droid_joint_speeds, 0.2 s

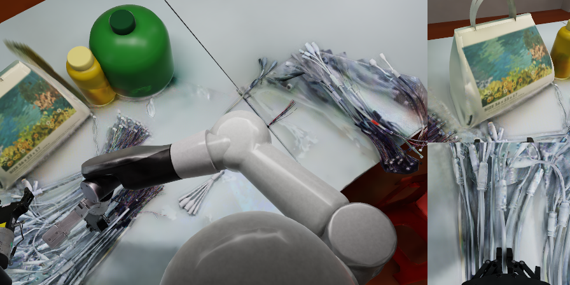R joints 78 -7 -105 -55 46 31 38, 415 207 60, -1 46 -89, 98 19 9, 7. L joints -15 31 -3 -95 -15 54 -28, 567 317 169, 78 -24 -58, -29 -96 0, 69. Camera 108 2 1091, 28 -20 -94, -59 -81 0

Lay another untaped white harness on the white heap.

[-0.14, -0.01, 0.12, 0.08, -0.24, 0.00, 0.05, 1.00, 0.00, 0.00, 0.00, 0.00, 0.00, 0.00, 0.00, 0.00]
